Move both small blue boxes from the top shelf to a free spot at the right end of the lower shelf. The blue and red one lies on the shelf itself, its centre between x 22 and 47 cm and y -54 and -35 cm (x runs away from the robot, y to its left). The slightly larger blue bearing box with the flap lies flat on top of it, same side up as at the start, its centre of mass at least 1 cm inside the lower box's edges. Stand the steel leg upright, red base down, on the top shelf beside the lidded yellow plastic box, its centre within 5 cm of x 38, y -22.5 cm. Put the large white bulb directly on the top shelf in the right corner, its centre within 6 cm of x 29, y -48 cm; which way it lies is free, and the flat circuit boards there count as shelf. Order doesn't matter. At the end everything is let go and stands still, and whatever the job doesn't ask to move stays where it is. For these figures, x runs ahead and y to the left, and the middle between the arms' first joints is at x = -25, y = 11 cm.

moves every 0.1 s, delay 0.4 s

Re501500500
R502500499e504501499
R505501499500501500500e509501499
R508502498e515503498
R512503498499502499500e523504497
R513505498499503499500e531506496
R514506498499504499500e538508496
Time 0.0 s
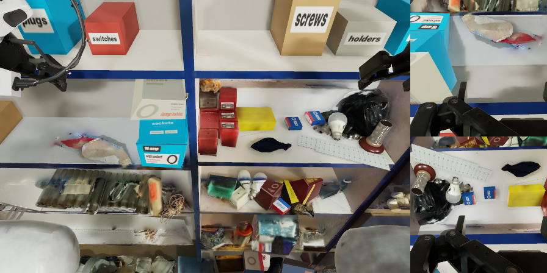C544 R595576363502587549400499506088e574534213 L410578367499588547400498502088e422533217

R515507499500504499500e543510496
R517509499500504499500e547512497
R518511500500505499500e550515498
R519513501501505499500e553518499
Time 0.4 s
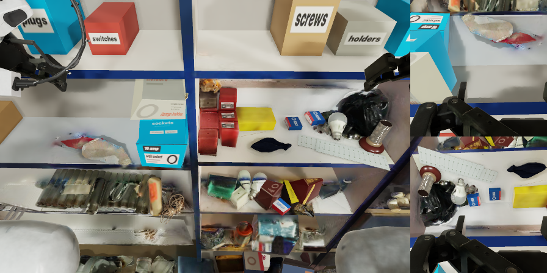C544 R599577363505588548400501508088e578534213 L410578367499588547400498502088e422533217

R519515503501505499500e557521501
R518518505502505499500e559524503
R517521508502505499500e562527506
R515524511503505499500e564530510
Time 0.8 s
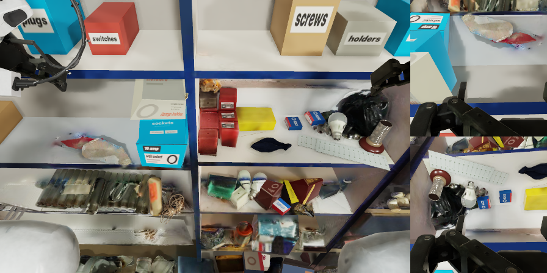C544 R604580363508588547401503512088e588535214 L410578367499588547400498502088e422533217

R512527515503504500500e565532514
R508530518504504500500e564535518
R504533521505504500500e563537522
R500535524506503500500e561539525
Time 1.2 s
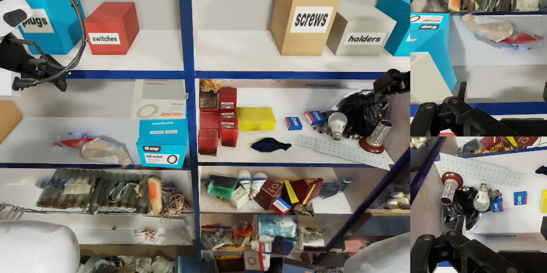C544 R613588367515588545402507519088e605537217 L410578367499588547400498502088e422533217

R494537526506503500500e559540529
R489539527507502500500e556542532
R483540528508502500500e553543535
R478541528508501501500e549544537
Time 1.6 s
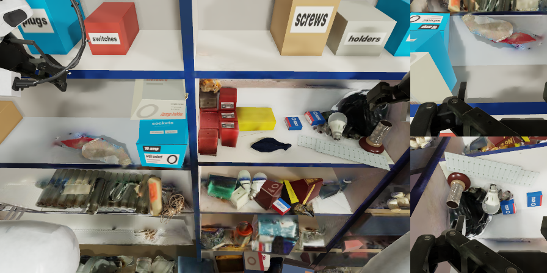C544 R617599373520587546403509524088e621542224 L410578367499588547400498502088e422533217

R473541528509500502500e545545539
R469541527509499502500e541545539
R465540525509499502500e537545540
R461538523509499503500e533545539
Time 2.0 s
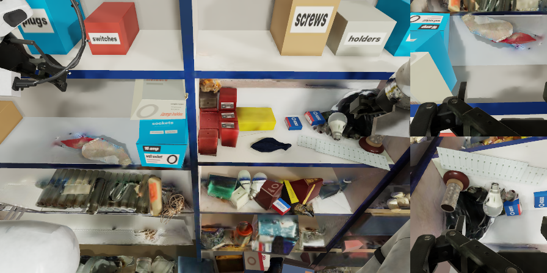C544 R617611380524584549404511527088e634547234 L410578367499588547400498502088e422533217

R459535520510498504500e529544538
R457533518510498504500e525543536
R458530515509498504500e521542533
R458527512509498504500e518540531
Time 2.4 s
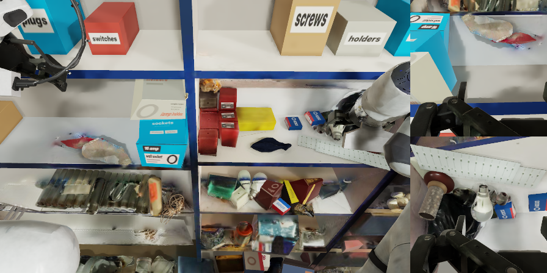C544 R609627389525580555405510528088e646555248 L410578367499588547400498502088e422533217

R459523510508497504500e515538528
R462520508508497505500e512536524
R466516506507498505500e510534519
R471511504506499504500e509531515
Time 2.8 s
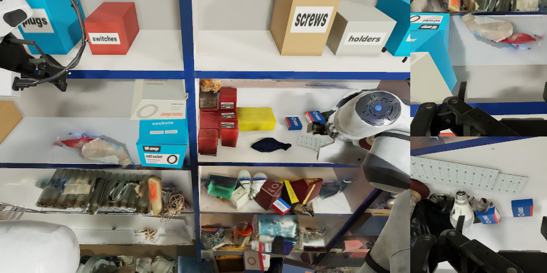C544 R599640394523576561404508526088e652561260 L410578367499588547400498502088e422533217

R475507504506499504500e507528511
R481502503505500503500e506525506
R486499503504500503500e505523502
R490496502503501503500
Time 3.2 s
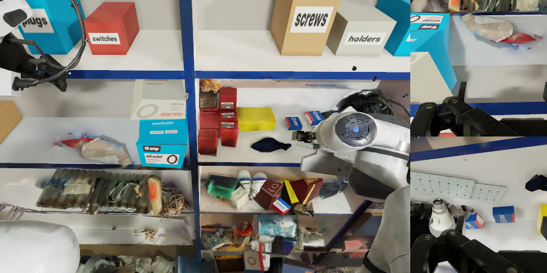C544 R590648395519573565403504523088e655566269 L410578367499588547400498502088e422533217

R492495502503501503500
R492495502503501502500
R492495502503501502500
R492495502503500502500
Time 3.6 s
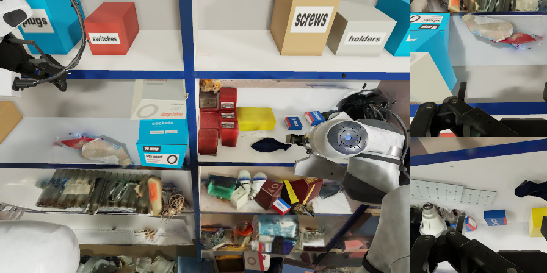C544 R586650396517572567403503522088e655568272 L410578367499588547400498502088e422533217

R493496501502500503500
R495498501
hold
hold
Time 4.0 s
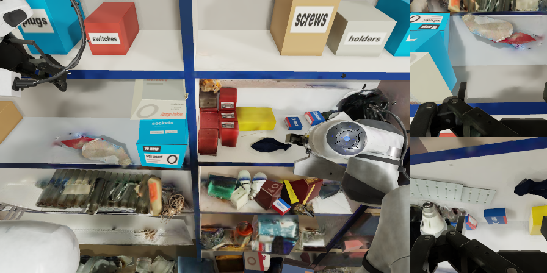C544 R585649396518571568403503523088e656569272 L410578367499588547400498502088e422533217

R503500499
R503500499
R504500499
R503500499
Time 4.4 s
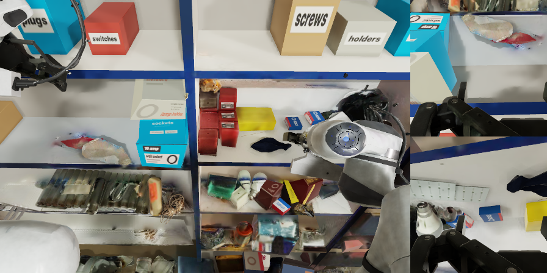C544 R583649397516571569403499523088e657573272 L410578367499588547400498502088e422533217

R503500499
R502500499
hold
hold
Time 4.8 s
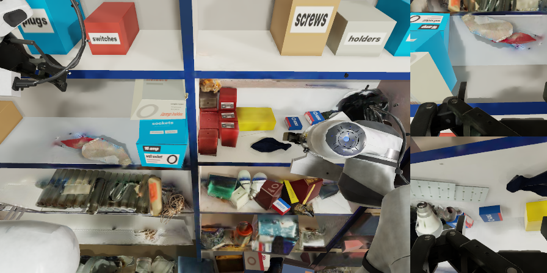C544 R583649397516571569403499523088e657574271 L410578367499588547400498502088e422533217

hold
hold
R501502505500499499487
R502503511499498499487
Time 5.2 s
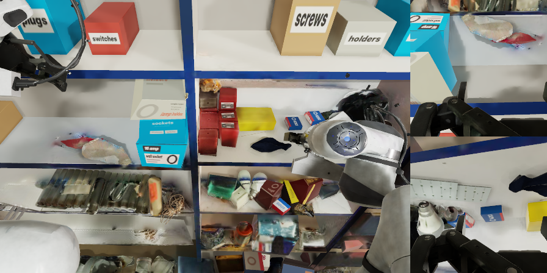C544 R584649397516571569403500523088e657574271 L410578367499588547400498502088e422533217

R504506519499496499487
R506509528499495500500
R507513537498493501500
R506515543498492501500
R505516546498492501500
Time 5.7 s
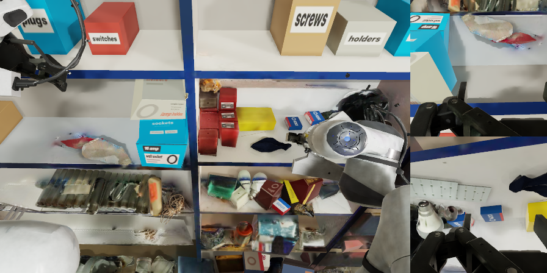C544 R584649397516571569403501522075e657574271 L410578367499588547400498502088e422533217

R503517547497492501500
R501517545497492502500
R500517543497492503500
R499516539497493503500e497510535
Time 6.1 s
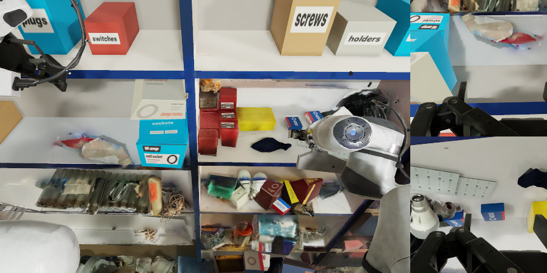C544 R588651405512571570401502516075e657575275 L410578367499588547400498502088e422533217

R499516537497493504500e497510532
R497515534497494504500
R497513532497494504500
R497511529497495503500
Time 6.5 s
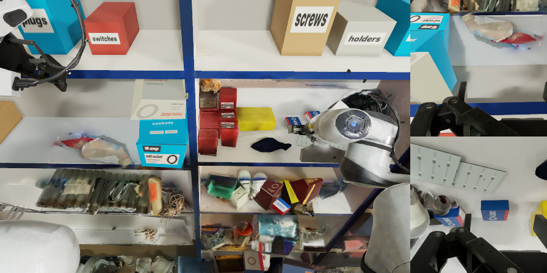C544 R591655416508571570400504508075e657576283 L410578367499588547400498502088e422533217

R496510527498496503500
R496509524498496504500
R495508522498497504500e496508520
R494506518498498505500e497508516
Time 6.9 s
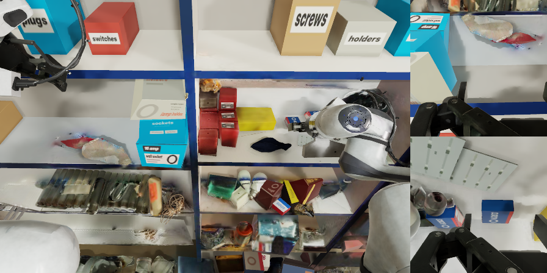C544 R592658423504572569400504501075e656577289 L410578367499588547400498502088e422533217

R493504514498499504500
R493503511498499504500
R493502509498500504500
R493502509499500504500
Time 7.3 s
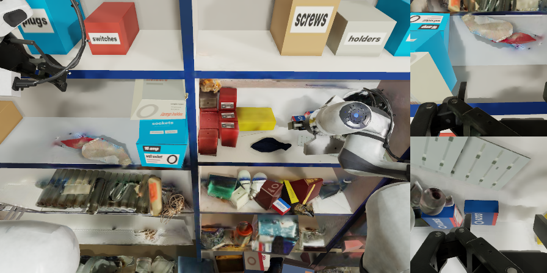C544 R593660427501572569400504498075e655577293 L410578367499588547400498502088e422533217

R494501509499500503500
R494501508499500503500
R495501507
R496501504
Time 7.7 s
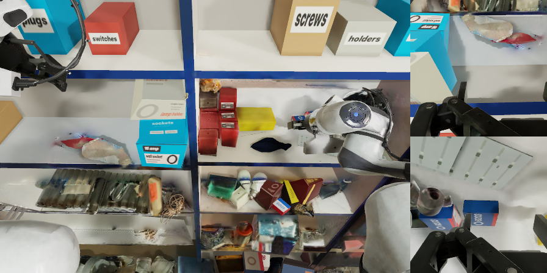C544 R593661428500573569400503497075e655577294 L410578367499588547400498502088e422533217

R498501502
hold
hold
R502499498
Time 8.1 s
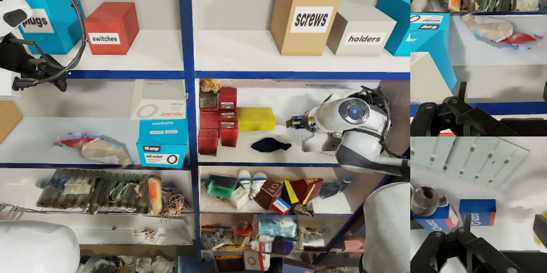C544 R592661430499573568400501497075e654578296 L410578367499588547400498502088e422533217

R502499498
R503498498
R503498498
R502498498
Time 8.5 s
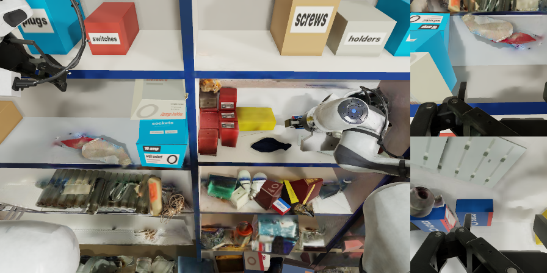C544 R591662431498573568400500497075e654579296 L410578367499588547400498502088e422533217

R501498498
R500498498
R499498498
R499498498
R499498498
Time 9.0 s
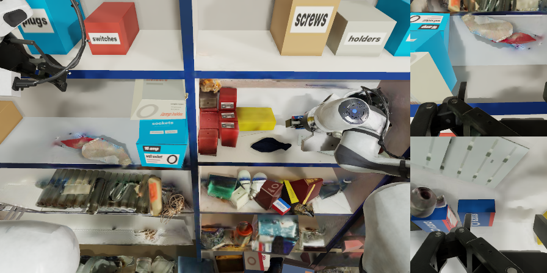C544 R592662431498573568400500497075e655579296 L410578367499588547400498502088e422533217

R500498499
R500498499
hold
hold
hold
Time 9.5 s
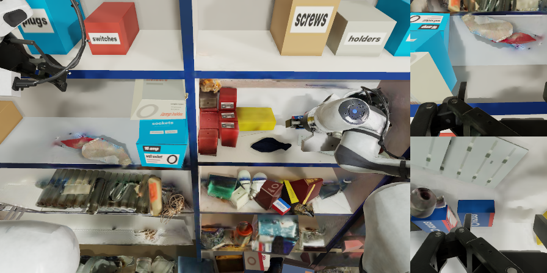C544 R591662431498573568400500497075e655579296 L410578367499588547400498502088e422533217

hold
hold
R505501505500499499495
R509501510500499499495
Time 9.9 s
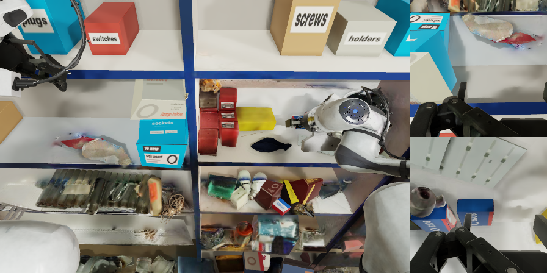C544 R591661431498573568400500497075e655579296 L410578367499588547400498502088e422533217

R514502517501498499495
R517504523
R516508527500497501500
R513513528498497501500
R506514524498498502500e492500524
R500516523497498501500e491500528
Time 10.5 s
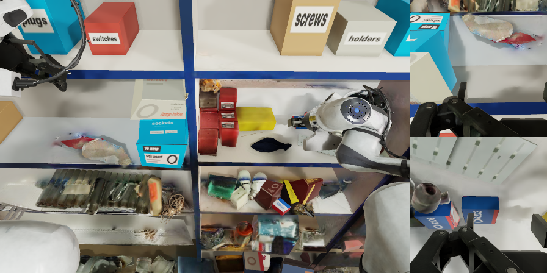C544 R594661432498573569400502496069e655579296 L410578367499588547400498502088e422533217

R497516521496499501500
R497514519496499500500
R498512518497499500500
R499512516497499500500
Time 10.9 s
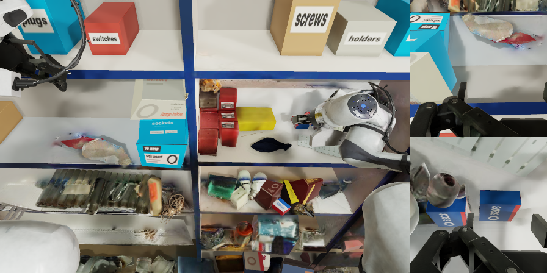C544 R599662437497573568400501494069e654580298 L410578367499588547400498502088e422533217

R500512514497499500500
R500511512
R499511513498500500500
R498511513497500501500
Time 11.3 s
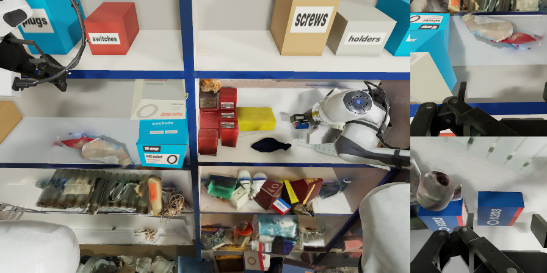C544 R598665441496575566400501493069e652580303 L410578367499588547400498502088e422533217

R498510512e492497518
R499508511e492496516
R499506510
R500504509
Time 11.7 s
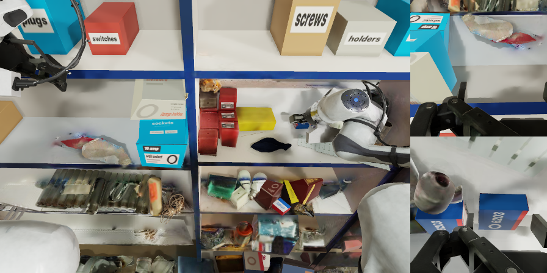C544 R598666442497576564400501493069e652580305 L410578367499588547400498502088e422533217

R501503508
R501503507
R501502506
R500501505
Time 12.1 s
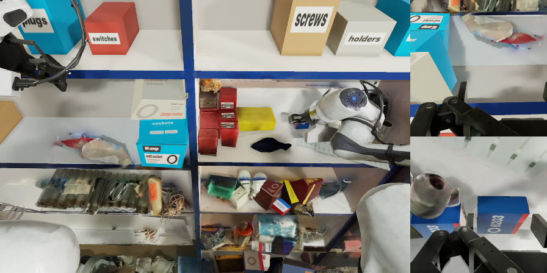C544 R598668443496578563400500493069e651581307 L410578367499588547400498502088e422533217

R501499502
R501499500
R501499499
R501500498
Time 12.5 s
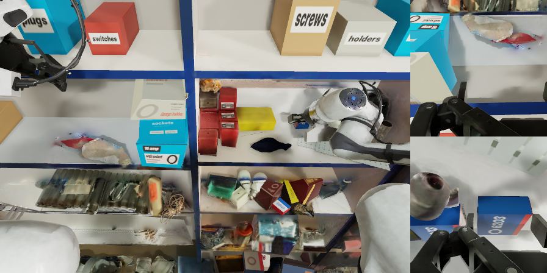C544 R598669445495578563400499493069e650581309 L410578367499588547400498502088e422533217

R501500498
R501501498
R501501498
R501501498
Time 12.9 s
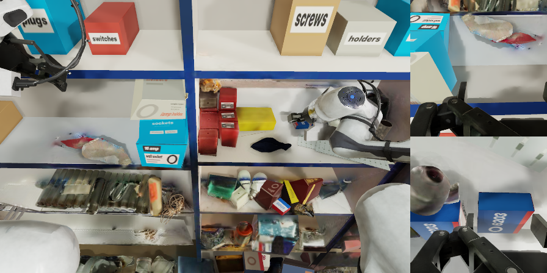C544 R598669446496578563400501492069e649579310 L410578367499588547400498502088e422533217

R501500498
hold
hold
hold
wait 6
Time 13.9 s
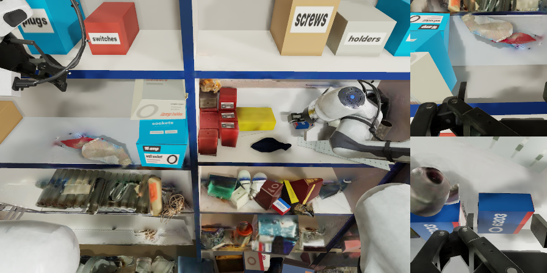C544 R598669446496578563400500493069e649579310 L410578367499588547400498502088e422533217

hold
hold
hold
R499500501500500499460
R499500501500500499460
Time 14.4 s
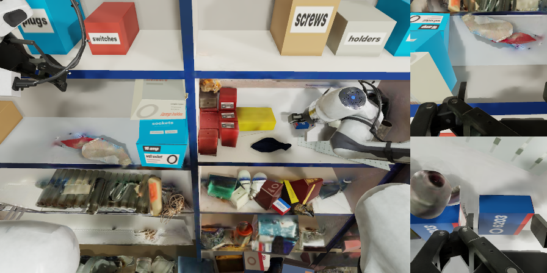C544 R598669445496578562400500493069e650579309 L410578367499588547400498502088e422533217

R499500501500500499460
R499499501500500499460
R499499501500500500460
R499499501500500500460
hold
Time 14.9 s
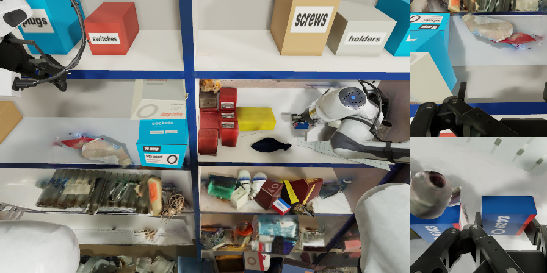C544 R598669445496578562400500493052e650579309 L410578367499588547400498502088e422533217

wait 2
R498499501
R498499501
R498499501
hold
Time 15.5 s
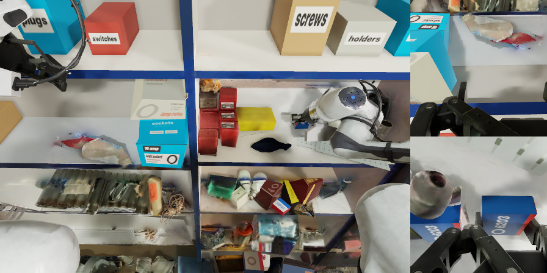C544 R598669445496578562400500493051e650579309 L410578367499588547400498502088e422533217

hold
R498499501501500500490
R497498501502500500490
R495494500505499500490
R494491500508499500490
R492483498512500501490
R490477494515500502490
R497472482514503502490
R504470472512505503490e517501457
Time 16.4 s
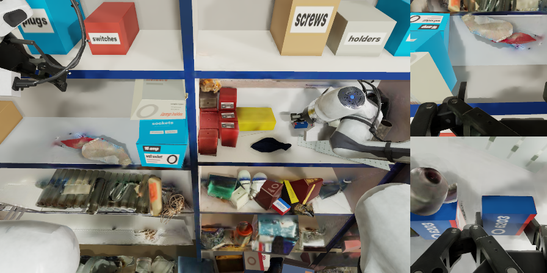C544 R597668445496577563400501493051e650579309 L410578367499588547400498502088e422533217

R516470460508509503490e517494447
R524471452505511502490
R531471443502514500490
R535471437500516499490
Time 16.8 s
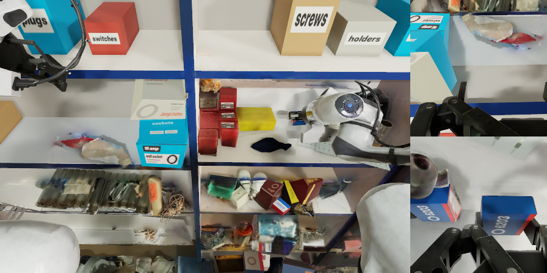C544 R595662444498569572400502495051e651578305 L410578367499588547400498502088e422533217

R537474432498519499490
R538478428496522499490
R536486428495526500490
R533491428494529500490
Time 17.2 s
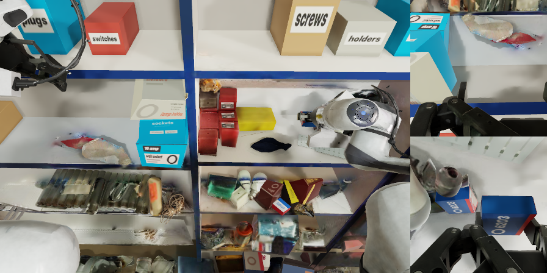C544 R601654432505567574400499507051e655576290 L410578367499588547400498502088e422533217

R528496433493531501490
R525499437494531502490
R523502443494531503490
R522504447495531504490
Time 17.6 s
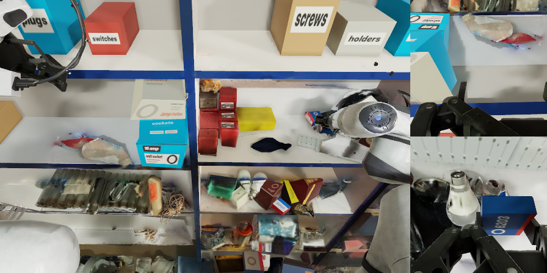C544 R613647413522569569405499531051e655567272 L410578367499588547400498502088e422533217

R521508450496531504490
R520510451497531504490
R520518451498531504490
R520524451498532504490
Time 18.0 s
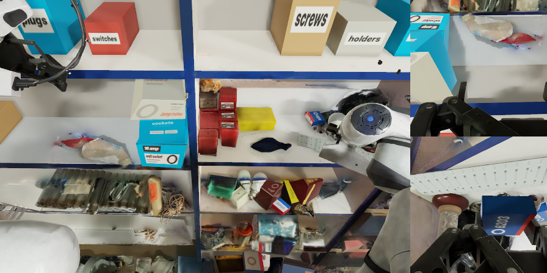C544 R621647394541574554420501560051e652560262 L410578367499588547400498502088e422533217

R519537453499530504490
R518550455499528504490
R514564463500523503490
R511571472501518500490
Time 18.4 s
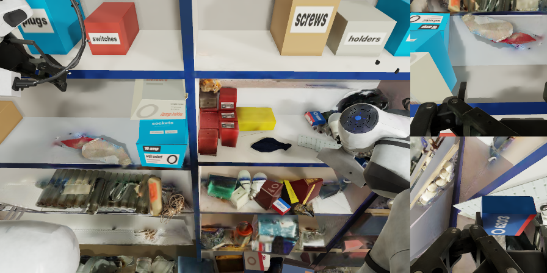C544 R627651380554577535444501583051e651559260 L410578367499588547400498502088e422533217

R510576485502512497490
R509579495502507496490
R510579505502503497490
R510579511502501498490
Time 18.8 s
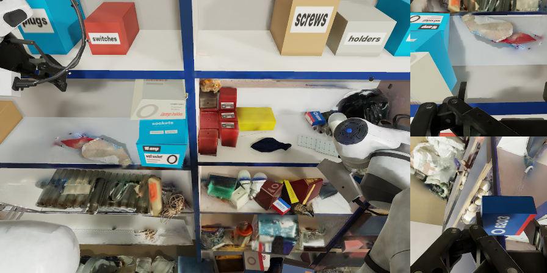C544 R632665364559579517470501595051e652561262 L410578367499588547400498502088e422533217

R510578518502499499490
R508579522501497501490
R507577526501495503490e504553532
R508575529501494504490e501548532
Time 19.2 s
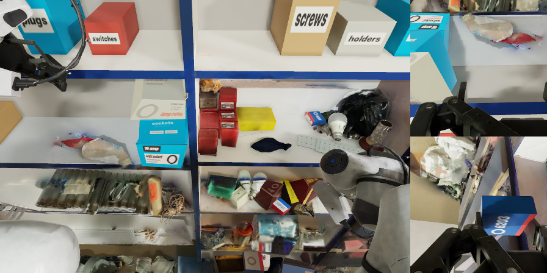C544 R636687359564576513478502598051e655567274 L410578367499588547400498502088e422533217

R510568532501493504490
R513562534500492503490
R513556535500491503490e494530532
R512553534499489502490e492527533
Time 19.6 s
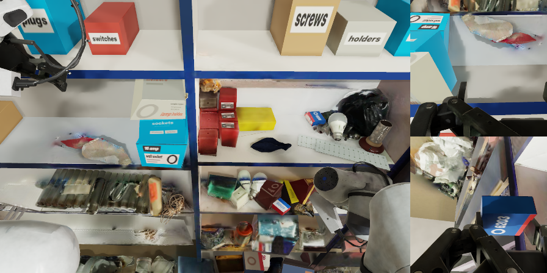C544 R640705363565574515476502597051e656577284 L410578367499588547400498502088e422533217

R512550532499488502490
R512547531499488501490
R511544527499489501490e490523529
R510544523499490502490e489522528
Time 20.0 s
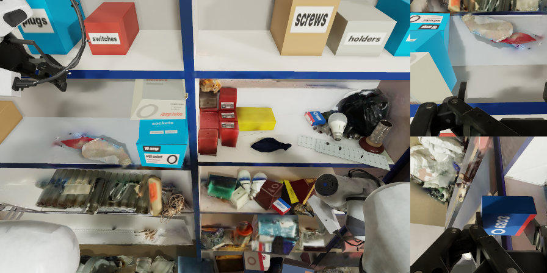C544 R644718371563576519471500596051e656584292 L410578367499588547400498502088e422533217

R509541521498490501490
R510537521499491501490
R508533519499492501490
R507533515499493501490e490520518
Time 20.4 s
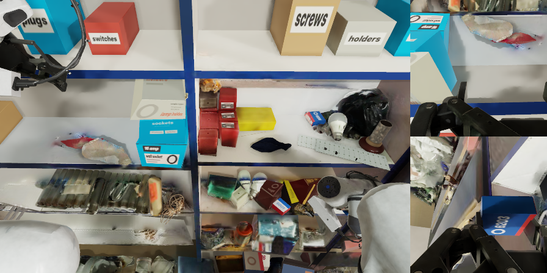C544 R648729380560576524462500593051e653587301 L410578367499588547400498502088e422533217

R507531511499493501490e490518517
R506529510499493500490
R505522508500495500490
R503518505500496501490
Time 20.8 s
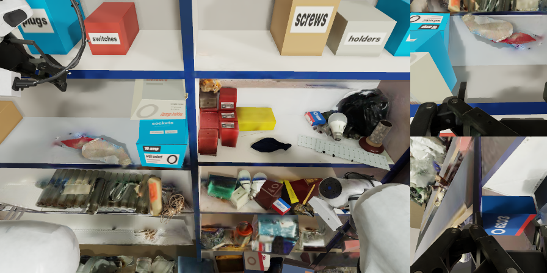C544 R651735386558577527457500590051e651590308 L410578367499588547400498502088e422533217

R501516502500497501490
R501515500
R502514499
R502514499
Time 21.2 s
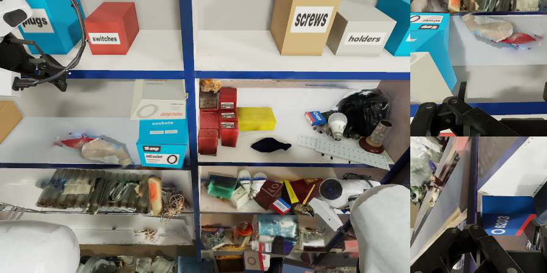C544 R652739389557577529454501589051e649592312 L410578367499588547400498502088e422533217

R502512500
R501509501
R500505502
R499501502
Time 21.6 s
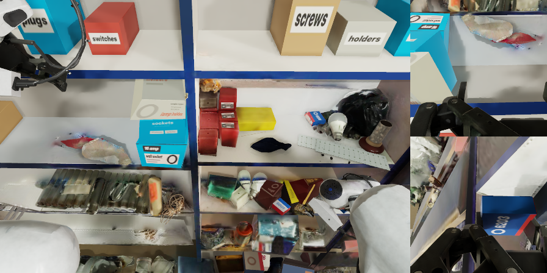C544 R652740389556577529453501588051e649593312 L410578367499588547400498502088e422533217

R500498502
R500497501
R501497500
R501497499
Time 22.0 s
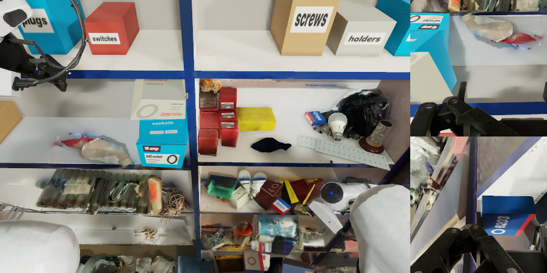C544 R653743389555578530452500588051e648595312 L410578367499588547400498502088e422533217

R501497499
R501497499
R501497499
R501497499
R501497499
R501497499
R501497499
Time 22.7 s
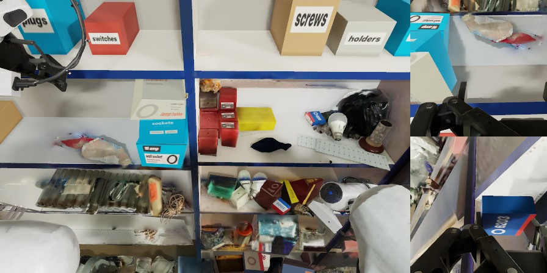C544 R652744389555578530452501588051e648596312 L410578367499588547400498502088e422533217

R500497499
R499498499
R499498498
R498499498
R498499498
R499499498
hold
